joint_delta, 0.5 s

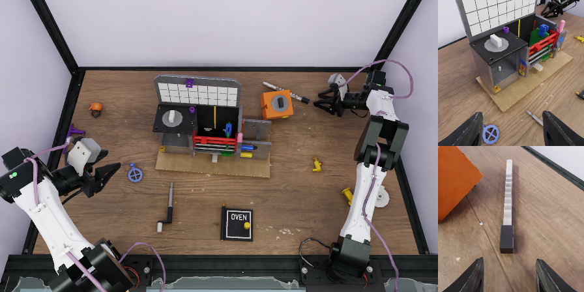R joints -20 159 135 -48 -61 -69, 581 -342 35, 43 78 -46, 87 -49 0, 39. L joints 40 59 57 -81 66 80, 211 286 259, 65 -65 -40, -70 -71 2, 47. Camera -178 25 979, 51 -1 -86, 0 -100 1

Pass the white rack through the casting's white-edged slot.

R534490444595518547501 L499495506510513493501
